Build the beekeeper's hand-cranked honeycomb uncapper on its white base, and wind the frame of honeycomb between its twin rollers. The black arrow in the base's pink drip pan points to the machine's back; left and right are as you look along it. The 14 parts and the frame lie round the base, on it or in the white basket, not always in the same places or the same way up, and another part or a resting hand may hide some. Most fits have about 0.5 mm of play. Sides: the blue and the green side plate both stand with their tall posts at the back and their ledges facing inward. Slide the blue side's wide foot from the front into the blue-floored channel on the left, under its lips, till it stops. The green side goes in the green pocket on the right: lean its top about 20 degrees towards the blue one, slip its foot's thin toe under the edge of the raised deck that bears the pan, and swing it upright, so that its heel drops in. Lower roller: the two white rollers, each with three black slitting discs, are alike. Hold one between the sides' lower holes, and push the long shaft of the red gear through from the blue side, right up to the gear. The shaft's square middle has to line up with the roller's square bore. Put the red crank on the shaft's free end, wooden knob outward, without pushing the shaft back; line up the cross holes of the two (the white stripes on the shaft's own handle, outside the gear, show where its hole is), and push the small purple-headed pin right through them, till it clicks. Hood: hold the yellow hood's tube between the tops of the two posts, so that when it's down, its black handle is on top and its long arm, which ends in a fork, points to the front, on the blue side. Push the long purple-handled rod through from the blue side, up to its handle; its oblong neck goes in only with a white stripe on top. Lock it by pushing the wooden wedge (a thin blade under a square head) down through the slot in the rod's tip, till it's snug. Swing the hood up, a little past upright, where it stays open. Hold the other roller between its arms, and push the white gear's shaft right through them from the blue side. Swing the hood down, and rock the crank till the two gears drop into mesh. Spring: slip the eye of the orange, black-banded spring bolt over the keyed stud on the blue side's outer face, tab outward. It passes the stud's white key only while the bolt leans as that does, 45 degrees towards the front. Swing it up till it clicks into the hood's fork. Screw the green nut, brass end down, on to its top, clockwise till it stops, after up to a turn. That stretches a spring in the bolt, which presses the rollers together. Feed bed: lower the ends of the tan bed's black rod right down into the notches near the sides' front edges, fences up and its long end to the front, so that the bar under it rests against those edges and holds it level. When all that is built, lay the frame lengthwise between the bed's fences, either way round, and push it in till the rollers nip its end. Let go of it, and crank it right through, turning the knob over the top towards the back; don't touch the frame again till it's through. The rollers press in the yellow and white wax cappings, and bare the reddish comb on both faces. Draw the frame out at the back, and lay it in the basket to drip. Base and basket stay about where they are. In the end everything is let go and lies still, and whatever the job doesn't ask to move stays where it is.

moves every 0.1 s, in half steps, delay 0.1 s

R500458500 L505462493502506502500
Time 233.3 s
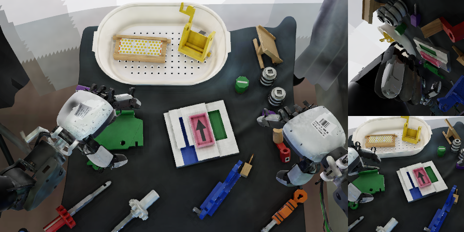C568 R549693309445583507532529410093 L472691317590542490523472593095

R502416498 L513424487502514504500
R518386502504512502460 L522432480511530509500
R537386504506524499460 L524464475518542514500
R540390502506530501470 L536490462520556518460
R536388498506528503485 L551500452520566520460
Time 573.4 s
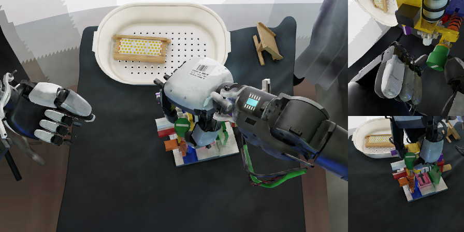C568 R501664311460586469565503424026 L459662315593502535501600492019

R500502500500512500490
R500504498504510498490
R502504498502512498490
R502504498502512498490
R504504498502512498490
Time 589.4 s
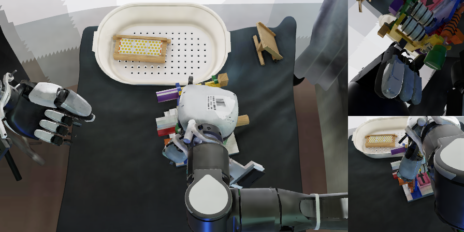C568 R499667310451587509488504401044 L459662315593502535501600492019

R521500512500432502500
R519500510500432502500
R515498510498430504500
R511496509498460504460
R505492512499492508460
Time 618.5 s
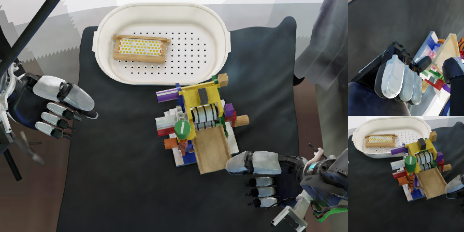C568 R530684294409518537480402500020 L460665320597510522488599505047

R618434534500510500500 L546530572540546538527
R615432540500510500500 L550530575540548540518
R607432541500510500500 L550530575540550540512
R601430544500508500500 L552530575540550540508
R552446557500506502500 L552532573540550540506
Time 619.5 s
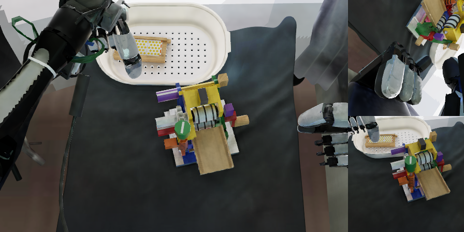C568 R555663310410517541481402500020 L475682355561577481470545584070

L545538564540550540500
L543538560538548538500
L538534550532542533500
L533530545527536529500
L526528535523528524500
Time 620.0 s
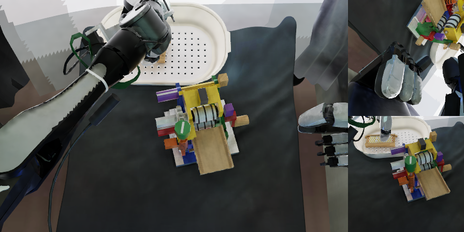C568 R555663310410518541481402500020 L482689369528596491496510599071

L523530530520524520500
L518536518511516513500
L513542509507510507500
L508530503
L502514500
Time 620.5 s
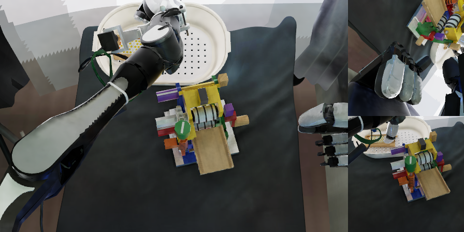C568 R555663310410518541481402500020 L485696374518598498507500600071

hold
hold
hold
L502508500500502500500
L504516498498504500500
L504520498
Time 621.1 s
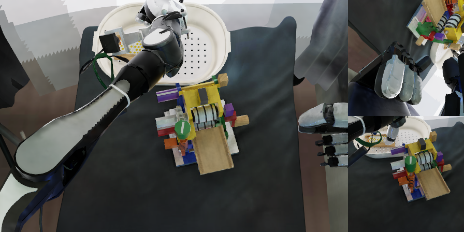C568 R555663310410518541481402500020 L486697374517598499508500600071

L502520496498504500500
L502514498
L502514498
L502516500
L502518500500502502500
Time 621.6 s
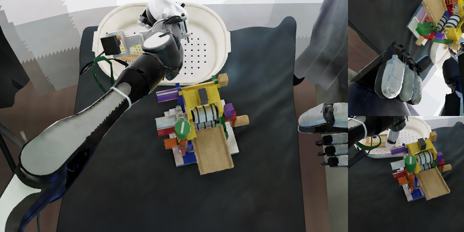C568 R555663310410518541481402500020 L486701374517598497510501599071

L502512500
L502506498
hold
hold
hold
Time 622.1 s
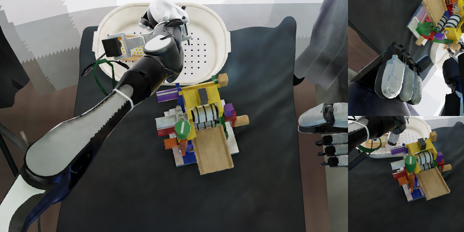C568 R555663310410518541481402500020 L486702374517599498511501599071

L498506500
L500512500
L502514498
L502514498
L502508500
L502504500
hold
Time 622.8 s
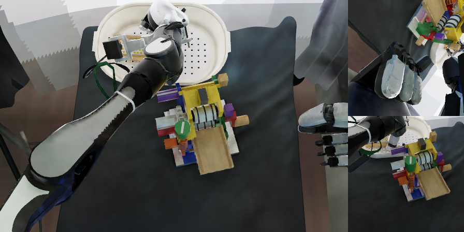C568 R555663310410518541481402500020 L486704374517599498511501599071

hold
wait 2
L500502500500500500460
L500502498500500500460
L500502498500500500460
L498500500500500500460
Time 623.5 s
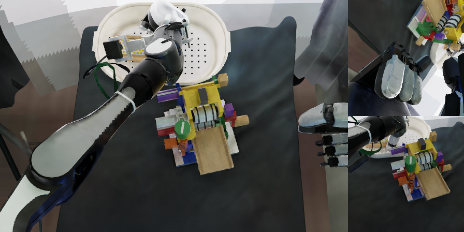C568 R555663310410518541481402500020 L486705374516599498511500599058

L500500500500500500460
L500500500500500500460
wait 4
L498482500
L498462500
L500452500
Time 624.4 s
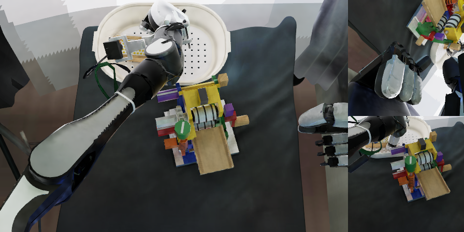C568 R555663310410518541481402500020 L487704372516599496512502599058

L499442506
L495458509
L495478507
L496490504
L500492504
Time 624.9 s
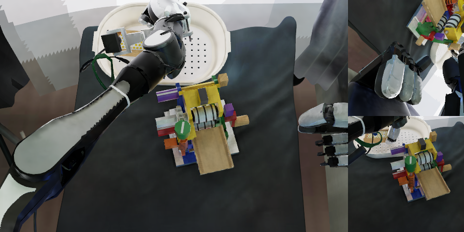C568 R555663310410518541481402500020 L487697373517598497511502599058

L500492504
L500492504
L500492504
L500494504
hold
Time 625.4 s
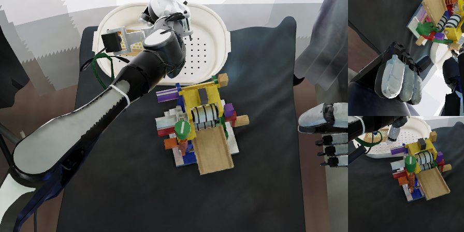C568 R555663310410518541481402500020 L487697373517598497512501599058

hold
hold
L525472493502510486490
L551446487505520473490
L560424476509526467490
L554418464509528467490
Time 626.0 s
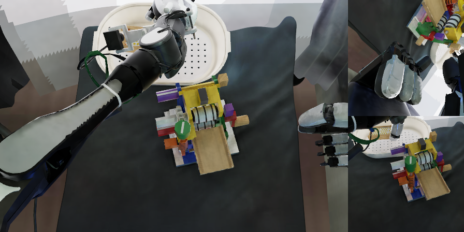C568 R555663310410518541481402500020 L496688371530595497522496598058

L543420449507528469490
L540418439505528469490
L536418426505526469490
L537420418505526469490
L531426412505526475490
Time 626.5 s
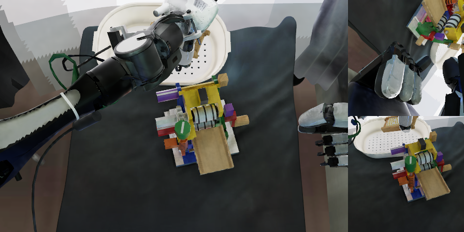C568 R555663310410518541481402500020 L508669355553584492541483590058

L526428409506526477490
L519442417504522479490
L514454428502518484490
L513464434501516486490
L509474457499510490490
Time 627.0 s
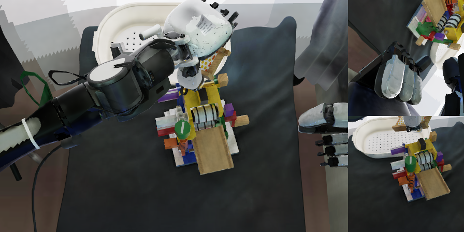C568 R555663310410518541481402500020 L514656337563576484553473580058

L513476452501510490490
L518472442501514488490
L521468433501518488490
L515478454499512490490
L513480452499510492490
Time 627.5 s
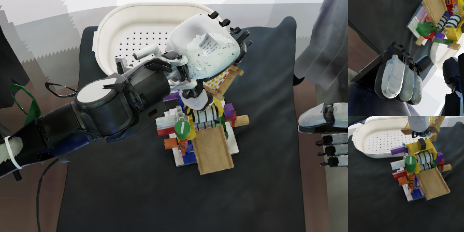C568 R555663310410518541481402500020 L518650324568570477559468574058

L514476440501514490490
L519470430501516488490
L515480450499512492490
L511486449500512496490
L514488438500514496490
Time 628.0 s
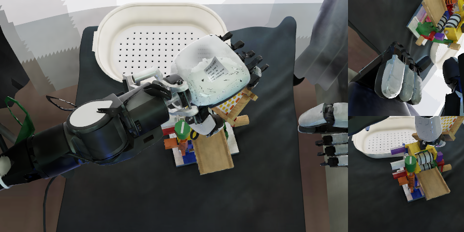C568 R555663310410518541481402500020 L521645312569566471564464568058

L516486424501518494490
L514490444502514496490
L511512451505512506490
L513532448507514513490
L516544438508516519490
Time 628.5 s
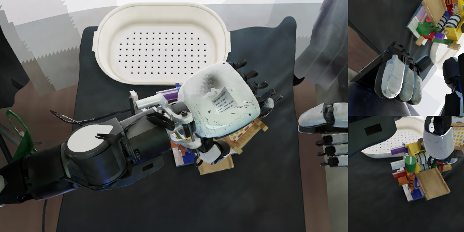C568 R555663310410518541481402500020 L524645299564569466571463559058

L514554438509516523490
L514560438511518527490
L509550453506514521490
L505554457508514521490
L500562462513516529490
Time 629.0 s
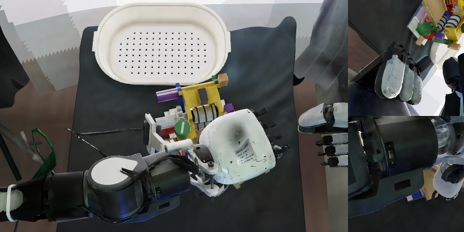C568 R555663310410518541481402500020 L525657289546583468584472547058

L501546470508512521490
L500544466506512519490
L494552466515516525490
L495542470508510519490
L497536470506512515490
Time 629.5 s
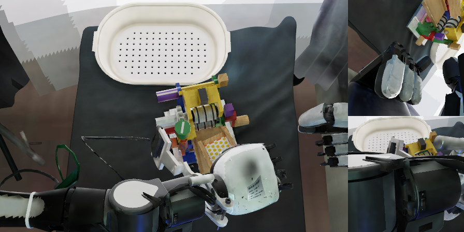C568 R555663310410518541481402500020 L524669282524593474592486536058

L495534474512514517490
L493538471510512519490
L497526476503508512490
L499520490503508508490
L496520500503506508490
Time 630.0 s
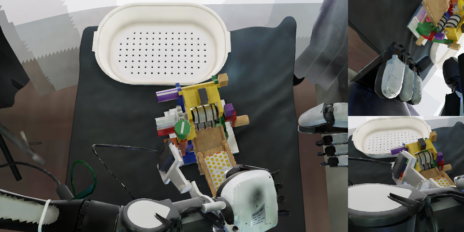C568 R555663310410518541481402500020 L523674279512597481596494527058

L494522501501504508490
L494520503501504506490
L494520503503504506490
L494520503501504506490
L496518502501504506490
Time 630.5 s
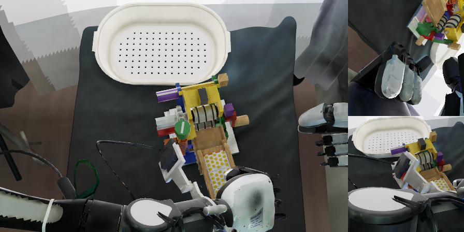C568 R555663310410518541481402500020 L521678280506598483597498523058

L498514500
L500510498
L500506496
L500504498
L500502498
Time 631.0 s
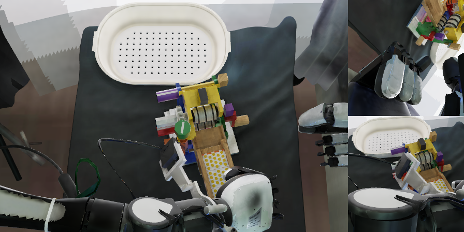C568 R555663310410518541481402500020 L521680280504598483597500522058

L500502496
L500504496
hold
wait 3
L499502512504502496490
L496502521505502493490
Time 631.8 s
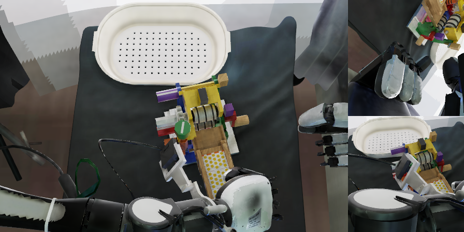C568 R555663310410518541481402500020 L521680280505598483598498521058

L493504525505500493490
L490504523504498496490
L492504519504500496490
L496502517503502494490
L494502519503502494490
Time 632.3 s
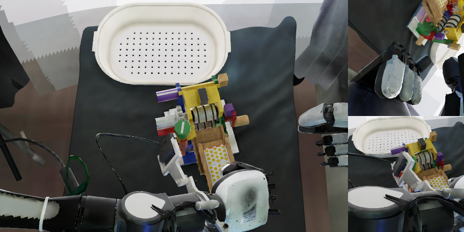C568 R555663310410518541481402500020 L521681284511598486598492519058

L492504521504500496490
L494504519504500496490
L495502513
L497500506
L496500504
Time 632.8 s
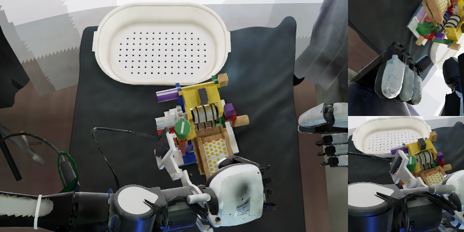C568 R555663310410518541481402500020 L520681286514598487598489518058

L498500504
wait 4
L500506504
L500510504
L500510502
L496504498
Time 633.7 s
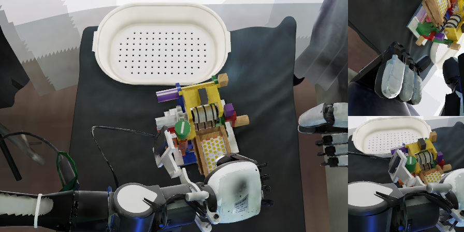C568 R555663310410518541481402500020 L520682288514598488598489519058

L491500495
L496502496498500504490
L500502502497500510490
L504504500495498513490
L504504498493496511490
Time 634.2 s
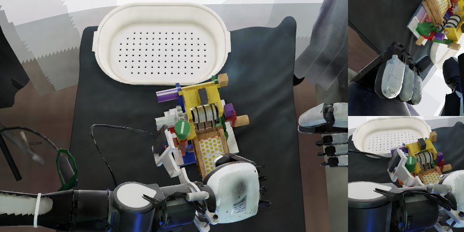C568 R555663310410518541481402500020 L518683288509599489598493518058

L504506498497498506490
L504508496
L504506498
L502502498
hold
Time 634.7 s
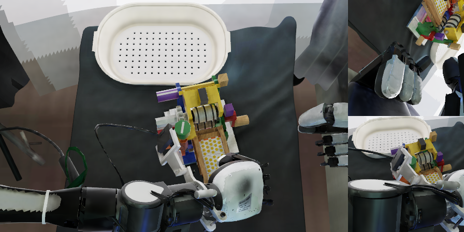C568 R555663310410518541481402500020 L519684288505599487598497519058

L502504498
L502502498
hold
L500500500
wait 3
L500500500500500500524
